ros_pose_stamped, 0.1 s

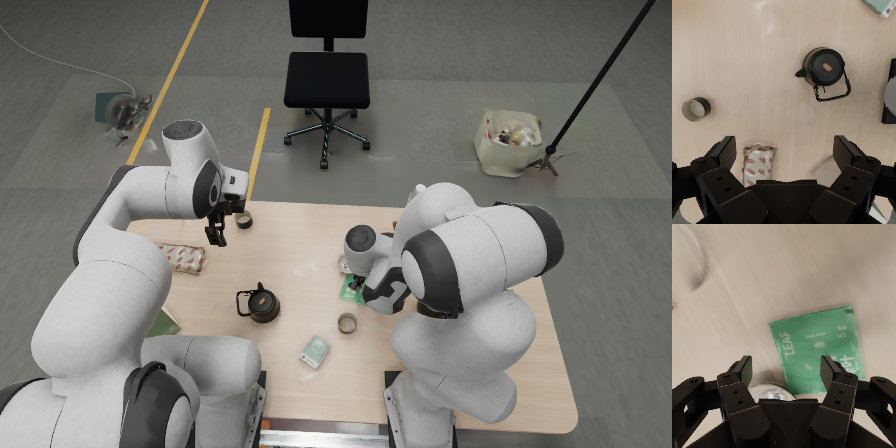R 328 -117 63, 18 -11 -98, -83 52 -21, 62. L 336 251 315, 0 0 -100, -100 0 0, 85. Camera -178 -17 1121, 55 -1 -84, 0 -100 1
right_pose: {position: {x: 0.3281, y: -0.1172, z: 0.0630}, orientation: {x: -0.484, y: 0.869, z: -0.092, w: 0.054}}
right_gripper: {position: 0.0615}
left_pose: {position: {x: 0.3365, y: 0.2512, z: 0.3150}, orientation: {x: -0.707, y: 0.707, z: 0.001, w: 0.000}}
left_gripper: {position: 0.0849}

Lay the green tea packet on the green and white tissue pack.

right_pose: {position: {x: 0.3273, y: -0.1164, z: 0.0608}, orientation: {x: -0.482, y: 0.870, z: -0.089, w: 0.050}}
right_gripper: {position: 0.0620}
